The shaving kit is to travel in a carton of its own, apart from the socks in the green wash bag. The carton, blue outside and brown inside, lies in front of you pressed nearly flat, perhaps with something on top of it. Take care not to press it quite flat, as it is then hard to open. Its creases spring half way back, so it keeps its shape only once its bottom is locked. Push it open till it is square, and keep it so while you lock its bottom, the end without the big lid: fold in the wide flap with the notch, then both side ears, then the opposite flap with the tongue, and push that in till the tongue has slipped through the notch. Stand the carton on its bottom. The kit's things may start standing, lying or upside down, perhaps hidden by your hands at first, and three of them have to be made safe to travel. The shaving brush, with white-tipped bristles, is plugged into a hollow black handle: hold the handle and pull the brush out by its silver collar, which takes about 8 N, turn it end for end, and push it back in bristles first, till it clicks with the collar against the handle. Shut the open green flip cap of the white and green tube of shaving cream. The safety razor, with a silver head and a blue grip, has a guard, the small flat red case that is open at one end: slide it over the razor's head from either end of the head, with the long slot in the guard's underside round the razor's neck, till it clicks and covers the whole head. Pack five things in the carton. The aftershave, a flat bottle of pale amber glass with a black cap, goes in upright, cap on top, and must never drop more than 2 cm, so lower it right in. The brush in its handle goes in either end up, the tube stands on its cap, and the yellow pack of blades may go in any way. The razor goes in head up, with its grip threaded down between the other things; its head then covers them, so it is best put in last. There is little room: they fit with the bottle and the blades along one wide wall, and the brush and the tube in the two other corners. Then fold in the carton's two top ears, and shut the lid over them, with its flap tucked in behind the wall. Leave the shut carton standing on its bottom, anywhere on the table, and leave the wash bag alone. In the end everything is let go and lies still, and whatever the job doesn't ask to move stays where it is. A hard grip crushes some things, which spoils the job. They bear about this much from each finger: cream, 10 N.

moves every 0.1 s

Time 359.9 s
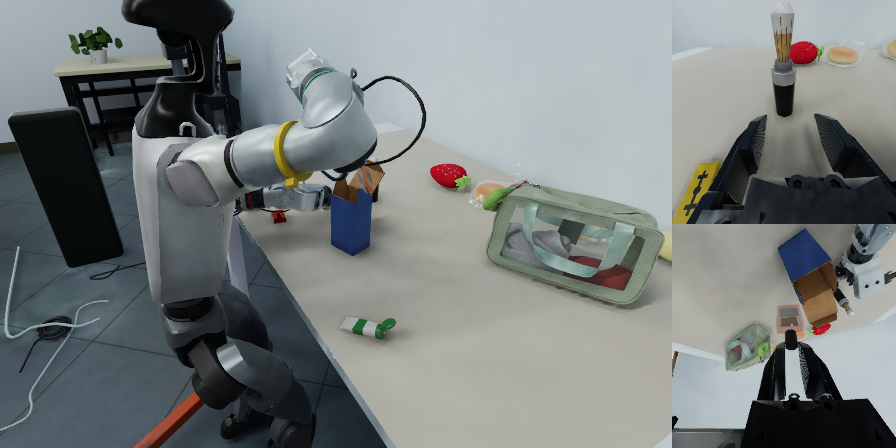C531 R511564415545580539462478590014e502532351 L518614480577522560561500421053e436599448

R486498521498481485490
R491496515500488489490
R493496513500489489490e497490508
R493496513499490489490e497489509
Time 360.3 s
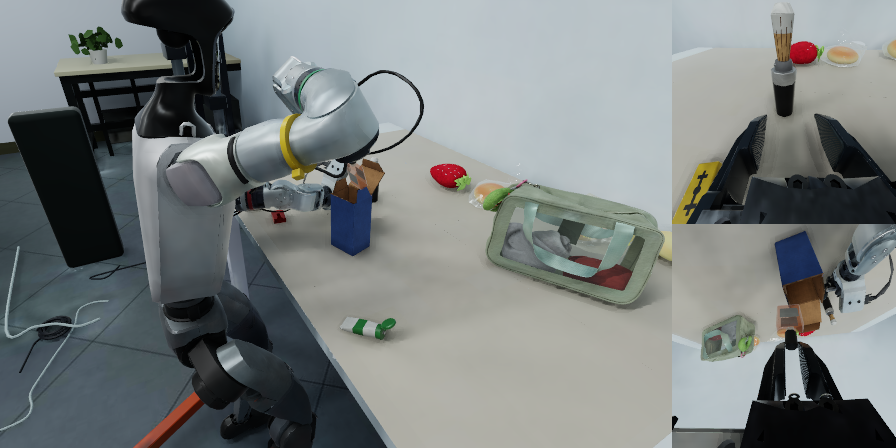C531 R507565419548576544446486583014e503530354 L518614480577522560561500421053e436599448

R492498514499489489490
R495499509499493493490
R497496508501494493490
R496495509501494494490
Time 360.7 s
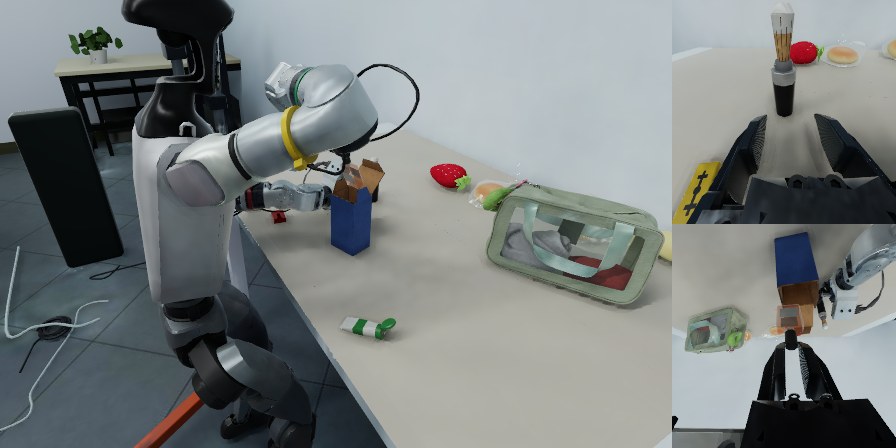C531 R505566422549574546438493578014e502528357 L518614480577522560561500421053e436599448

R495496510501493493490
R495496510500493493490e496491506
R496495509500493493490e495490506
R497496508500494494490
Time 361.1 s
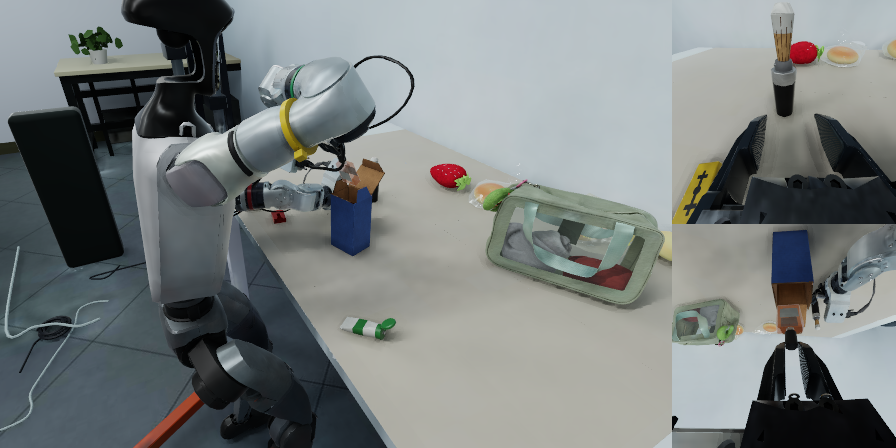C531 R503567424549572549431498573014e502526359 L518614480577522560561500421053e436599448

R499497506501496496490
R500495505502498497490
R501494504502499497490
R501494504502499497490
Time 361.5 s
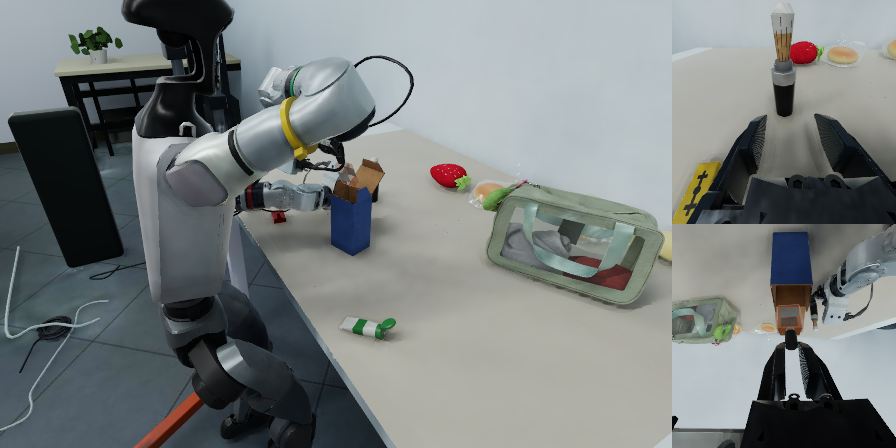C531 R502567424549572549430499571014e502526360 L518614480577522560561500421053e436599448

R501494504502499497490
R501494504503499498490
R500495503
R500496502
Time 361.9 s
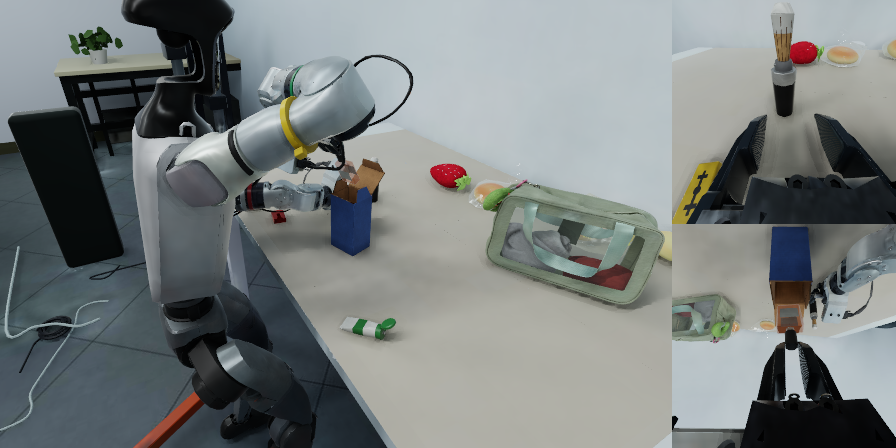C531 R502566425550570551429499571014e502526360 L518614480577522560561500421053e436599448

R500497501
hold
hold
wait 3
R504511505498500502490
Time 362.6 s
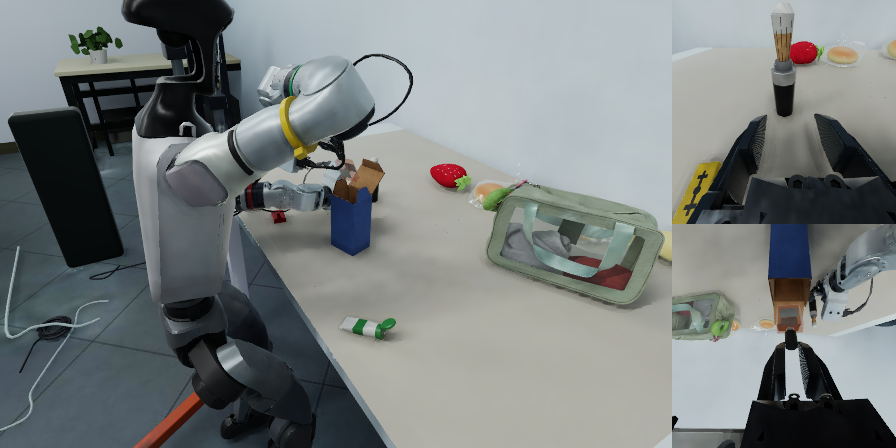C531 R502566425550570552429499570014e502526360 L518614480577522560561500421053e436599448

R508522510496500504490
R511524510495501505490
R510519506495501504490
R507513504495500504490
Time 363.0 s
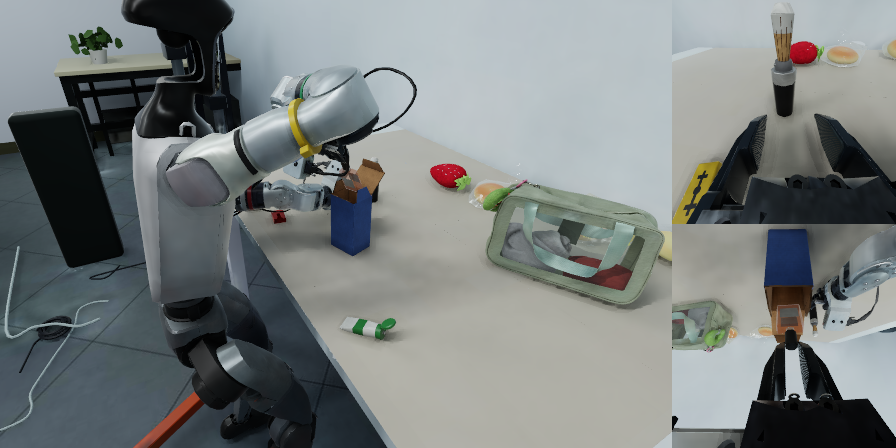C531 R505572428546574548429498571014e504528364 L518614480577522560561500421053e436599448

R505511503495500504490
R504510503495500505490
R503511502495500505490
R503511502494500506490
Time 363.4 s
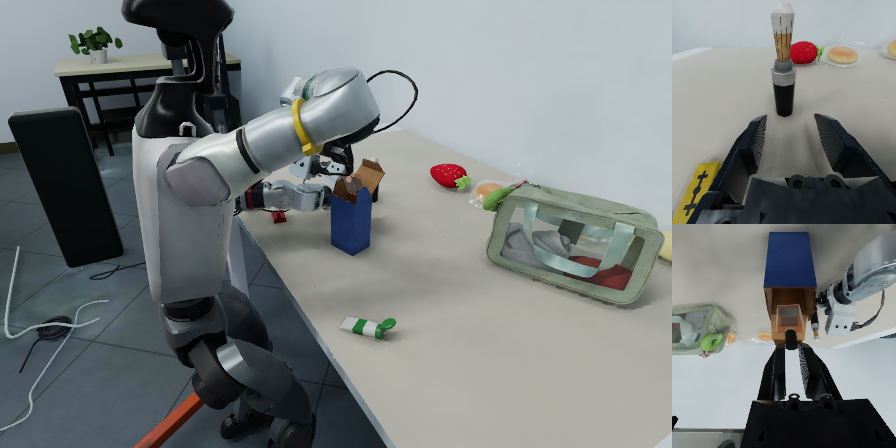C531 R507575430544578545429499570014e504529366 L518614480577522560561500421053e436599448

R502512502494500506490
R502511502494500506490
R502511502495500506490
R502511502495500506490
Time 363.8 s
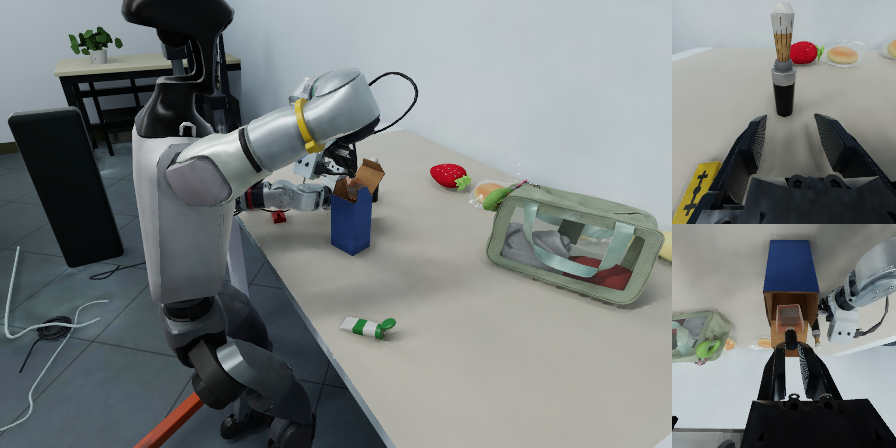C531 R508578431540582541429499570014e504530369 L518614480577522560561500421053e436599448

R502511502494501506490
R501511502494501506490
R501510501495500507490
R501510501495500507490
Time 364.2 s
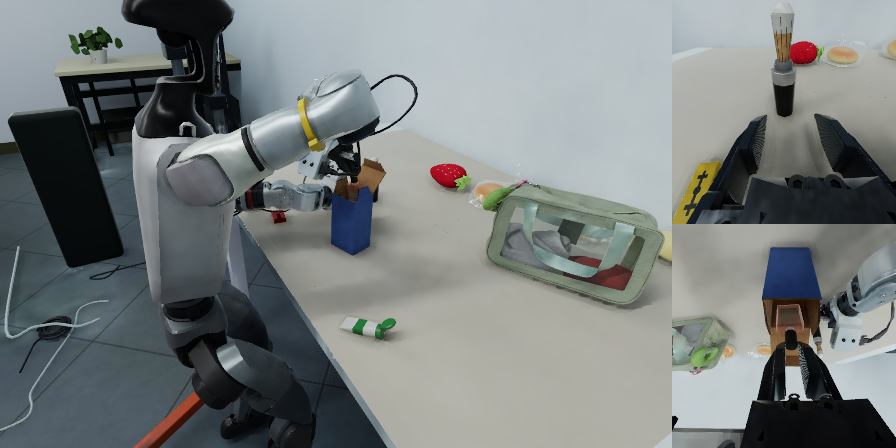C531 R510581432536586536429500571014e505531372 L518614480577522560561500421053e436599448

R501510501495500506490
R500511502495500506490
R501511501496500506490
R500511502496500506490
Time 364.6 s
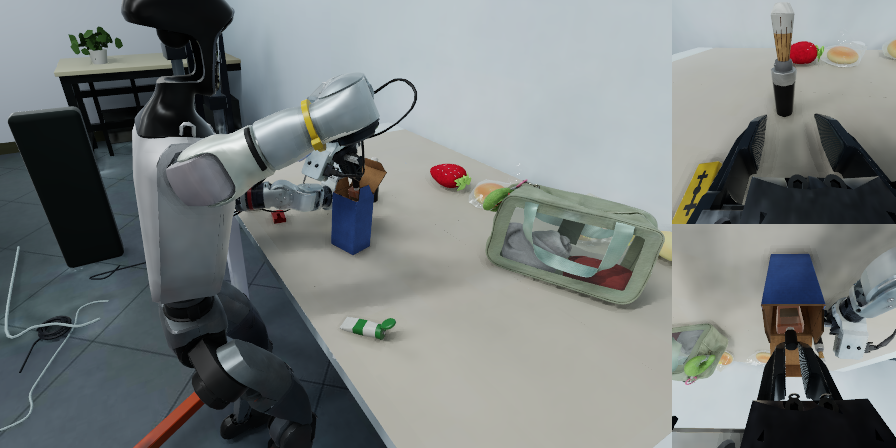C531 R511584433531589532429500571014e505532374 L518614480577522560561500421053e436599448

R500511501496500505490
R499510502496500505490
R500510501496500505490
R499510502496500506490
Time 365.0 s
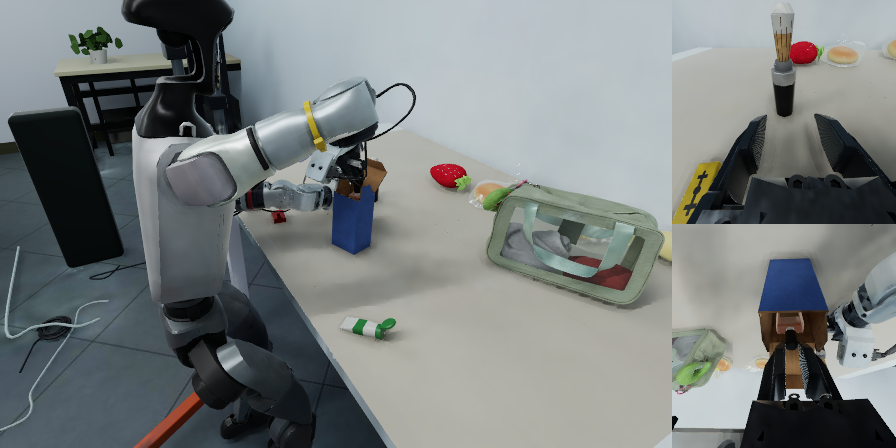C531 R512587434528592528429500571014e505534377 L518614480577522560561500421053e436599448

R500510501496500506490
R499511501496500505490
R499511501496500505490
R498514501497500504490
